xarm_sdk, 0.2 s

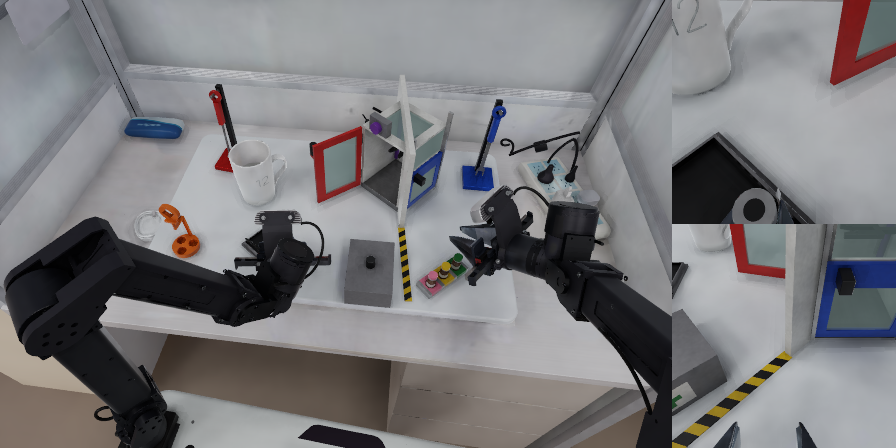R 367 -156 111, 52 73 -43, 81 -58 0, 28. L 356 160 36, 89 16 -43, 18 -98 0, 16. Camera -110 -37 710, 61 13 -78, 18 -98 -2
right.set_servo_cartesian([367.3, -155.9, 111.0, -179.9, -64.4, 54.4])
right.set_gripper_position(269)
left.set_servo_cartesian([356.0, 160.4, 36.1, 179.6, -64.8, 10.8])
left.set_gripper_position(151)

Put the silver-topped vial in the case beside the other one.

right.set_servo_cartesian([367.4, -156.0, 111.0, -179.9, -64.4, 54.3])
right.set_gripper_position(268)
left.set_servo_cartesian([356.1, 160.5, 29.7, 179.3, -64.9, 11.1])
left.set_gripper_position(0)
